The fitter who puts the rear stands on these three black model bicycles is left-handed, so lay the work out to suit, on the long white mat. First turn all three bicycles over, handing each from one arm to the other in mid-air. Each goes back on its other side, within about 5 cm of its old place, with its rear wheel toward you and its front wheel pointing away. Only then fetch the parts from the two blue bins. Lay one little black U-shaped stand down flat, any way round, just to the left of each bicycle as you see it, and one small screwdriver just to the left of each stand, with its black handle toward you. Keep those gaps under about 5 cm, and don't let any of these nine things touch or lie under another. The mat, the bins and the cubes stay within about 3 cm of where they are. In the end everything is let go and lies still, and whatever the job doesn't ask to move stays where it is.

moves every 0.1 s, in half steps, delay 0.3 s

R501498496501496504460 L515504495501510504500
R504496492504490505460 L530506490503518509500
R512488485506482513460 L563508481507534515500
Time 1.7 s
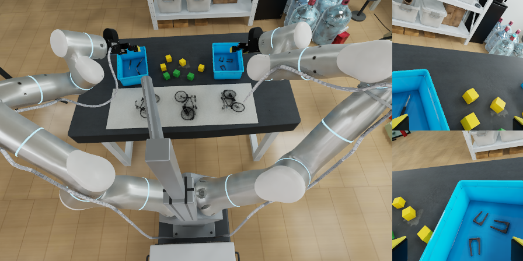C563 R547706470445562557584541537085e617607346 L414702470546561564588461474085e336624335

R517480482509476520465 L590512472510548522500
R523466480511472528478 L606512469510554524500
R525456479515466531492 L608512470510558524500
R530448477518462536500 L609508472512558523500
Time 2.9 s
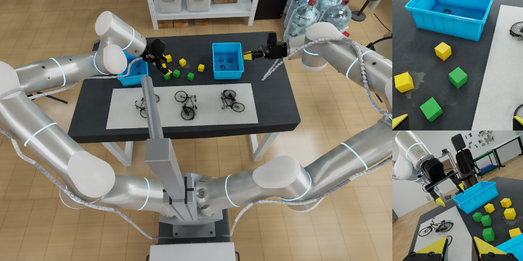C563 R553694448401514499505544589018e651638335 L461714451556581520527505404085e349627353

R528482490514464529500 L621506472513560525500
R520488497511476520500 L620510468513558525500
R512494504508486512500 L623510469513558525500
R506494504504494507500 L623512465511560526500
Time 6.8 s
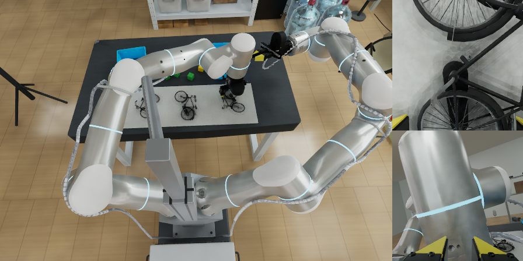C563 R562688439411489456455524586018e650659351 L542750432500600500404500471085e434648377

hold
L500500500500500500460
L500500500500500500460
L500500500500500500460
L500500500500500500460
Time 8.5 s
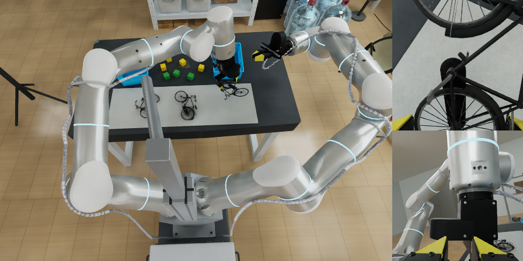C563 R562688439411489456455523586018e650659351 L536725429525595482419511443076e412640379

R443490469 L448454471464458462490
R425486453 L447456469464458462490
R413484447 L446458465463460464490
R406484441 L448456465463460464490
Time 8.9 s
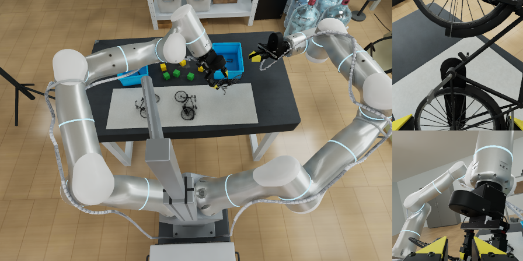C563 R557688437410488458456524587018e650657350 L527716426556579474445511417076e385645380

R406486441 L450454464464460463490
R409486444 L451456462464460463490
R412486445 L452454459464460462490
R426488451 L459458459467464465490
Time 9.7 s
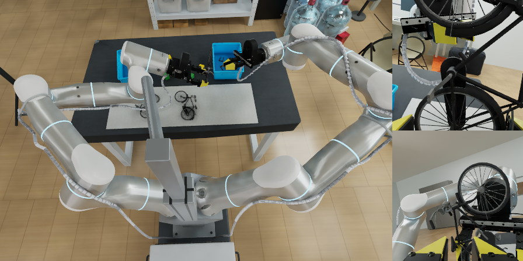C563 R526684422410488457456524586018e649649347 L508701421595530497504479402076e345667369

R494496496 L503486491
L503488497
L503488497
L504490499
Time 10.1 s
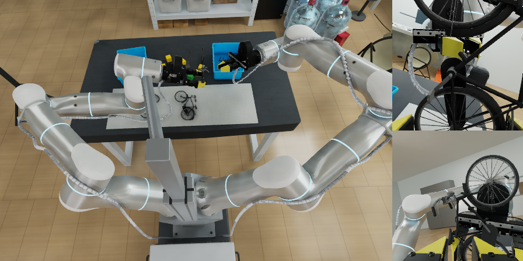C563 R521683418411488456455524586018e649648347 L505698417598521503510470405076e339675366

L504490499
L502492499
L502494499
hold
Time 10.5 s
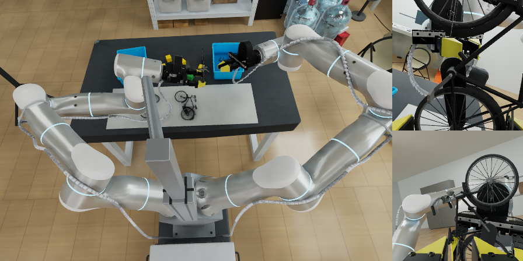C563 R521683418411489456455524586018e649648347 L505697417598521503509469405076e339676366

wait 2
R489498493
R477496487
R453490474499500498500
R437486464
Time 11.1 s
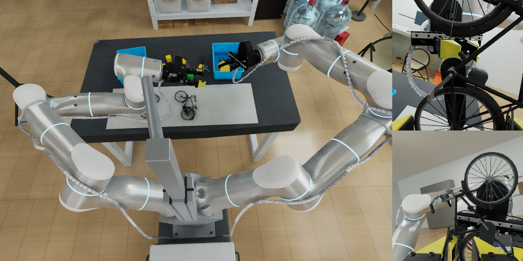C563 R521683418411489456455523586018e649648347 L505697417598520503509469405076e339676367

R435484457
R440490461500498500500
R456494470
R466496475
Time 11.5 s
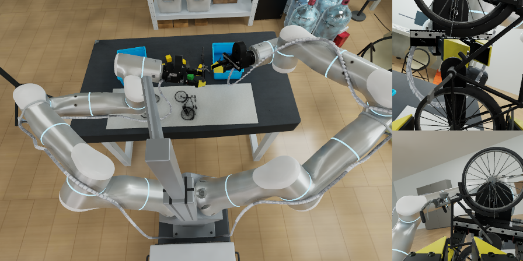C563 R512681415410489458457524587018e648646348 L505697417598520503509469405076e339675367

R476498485
R482500489
R489500493
R494500496
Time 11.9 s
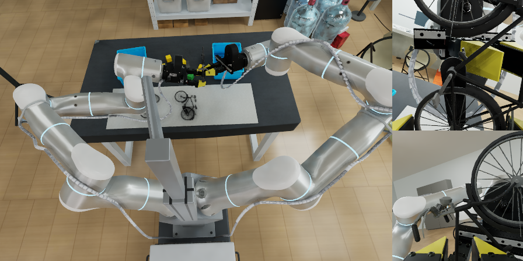C563 R504680410410489458457524587018e646644349 L505697417598520503509469405076e339675367

R497502499498500501482
R497502499498500501482
R499502498500500500495
hold
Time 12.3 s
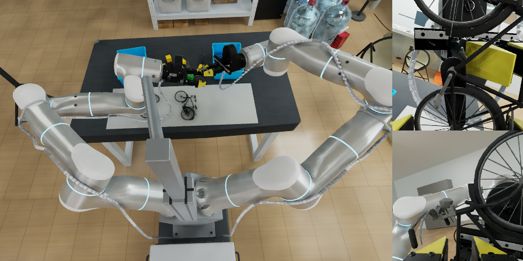C563 R502679409410489458457524587011e646644349 L505697417598520503509469405076e339675367

hold
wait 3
L500500500500498500514
L500500500500498500509
R499504498 L499502498501500502507
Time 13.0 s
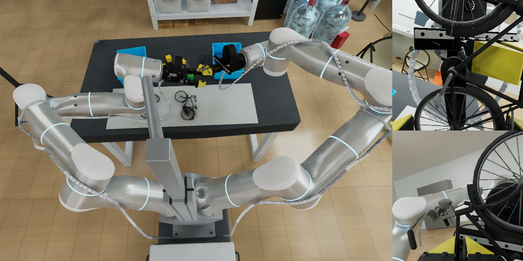C563 R502679409410489458457524587003e646644349 L505697417598520503509469405076e339675367

hold
L498504501
L498506501
L479500501
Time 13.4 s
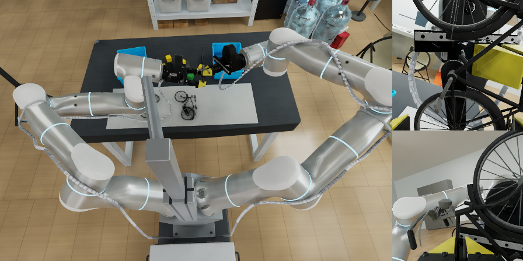C563 R502679409410489458457524587003e646644349 L506696417598520503509470405083e339675367

L458496500
R506510504496506493498 L432498498489486510500
R513518506491512486498 L420502495479472520500
R524534509483524474498 L447520482473464532500
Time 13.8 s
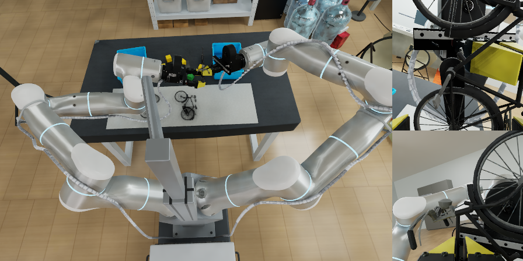C563 R502679409410489458457524587003e646644349 L504696416598521503509469405083e338672365

R532544513477534463498 L479540475467460541500
R538552506475536458498 L501542466470464542500
R539554502477536457498 L502540470472464543500
R539556502476536455498 L499540477472464541500
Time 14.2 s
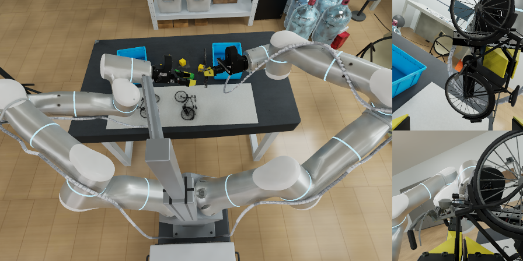C563 R505685413404498472473539588003e647639344 L492699417591537519535454419083e336653357

R536556501475536456498 L497536484472462541500e657326426
R534554499475536458498 L496536487469458544500e669344411
R531556498477534457498 L496536489469460544500e683360398
R516534490489516474498 L494520500484474535500e639402417
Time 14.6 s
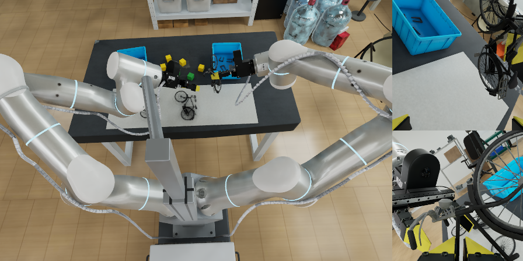C563 R513697418403525498514559580003e646626333 L492707411573563527565448444083e359618350

R513534487488514477498 L497518497482468535500e649420410
R528542507479528469498 L497530491471460539500
R529548505482528464498 L499532492470462544500
R529554499480526465498 L502528499472462543500
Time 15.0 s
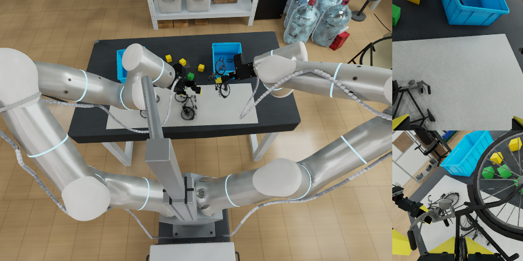C563 R519705420413548513544563564003e641618330 L492714408549583526586457475083e386597336

R532560502477528463498 L503526503474464541500
R537564509477530463498 L504524505477466537500
R539582508480528465498 L503516509484476527500
R538600506478528465498 L504510513491486516500
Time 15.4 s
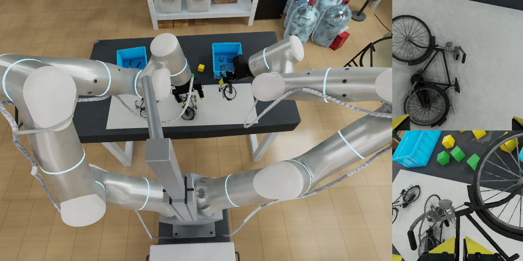C563 R525714422431569521571557541003e634612331 L491723403518598511597481512083e414589323

R528604503483520476498 L500504513496492508500
R518600502490510484498 L499502509
R513588496493504492498 L499498504
R508574493496500495498e462512551
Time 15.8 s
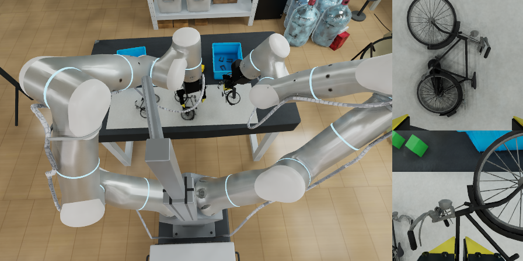C563 R531728425453585522588544517003e624607338 L491726402500600500596500529083e430592321

R507552496
R509542495
R505522496
R503510497
